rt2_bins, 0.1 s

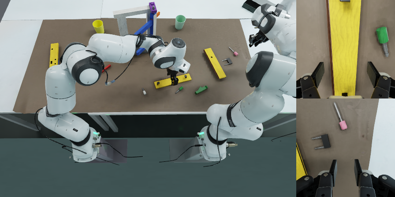R 503 -654 186, 10 0 -99, 8 -100 0, 31. L 345 -149 35, -3 0 -100, -96 -27 3, 79. Camera -226 3 1034, 40 0 -92, -1 -100 0

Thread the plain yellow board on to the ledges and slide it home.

0 128 128 128 128 128 128 163 128 128 126 128 128 128 25
